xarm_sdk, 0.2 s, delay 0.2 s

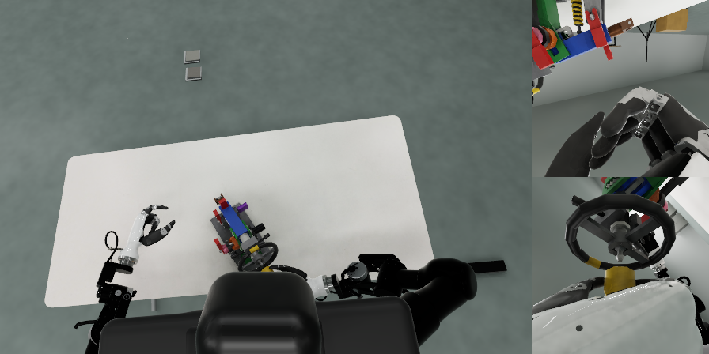R 199 -28 182, 59 79 15, -52 52 -68, 30, tips -36 119 222, -30 166 204, -40 120 159, -60 125 150, -80 130 142. L 380 247 209, 47 -88 -1, 88 47 4, 42, tips 36 116 225, 30 173 207, 41 123 159, 61 128 151, 82 135 145. Camera 22 -29 1224, 41 -1 -91, -6 -100 -2
right.set_servo_cartesian([199.3, -27.8, 182.3, -77.3, 45.9, -27.6])
right.set_gripper_position(264)
right.move_thumb(-36.2, 118.9, 221.9)
right.move_index(-30.3, 165.8, 204.4)
right.move_middle(-39.6, 119.9, 158.6)
right.move_ring(-60.0, 125.0, 150.0)
right.move_little(-80.1, 129.9, 142.2)
left.set_servo_cartesian([380.4, 247.1, 209.1, 102.8, 87.4, 40.8])
left.set_gripper_position(380)
left.move_thumb(36.0, 115.5, 224.7)
left.move_index(30.4, 173.4, 207.2)
left.move_middle(41.0, 122.7, 159.2)
left.move_ring(61.3, 127.8, 151.1)
left.move_little(81.7, 134.6, 144.6)

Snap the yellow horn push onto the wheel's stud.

right.set_servo_cartesian([205.5, -23.3, 178.4, -77.3, 46.0, -27.5])
right.set_gripper_position(0)
right.move_thumb(-36.2, 118.7, 222.0)
right.move_middle(-39.5, 119.9, 158.5)
right.move_little(-80.1, 129.9, 142.0)
left.set_servo_cartesian([380.6, 247.3, 209.3, 103.0, 87.4, 41.0])
left.set_gripper_position(402)
left.move_thumb(36.1, 115.9, 224.6)
left.move_index(30.4, 173.2, 207.2)
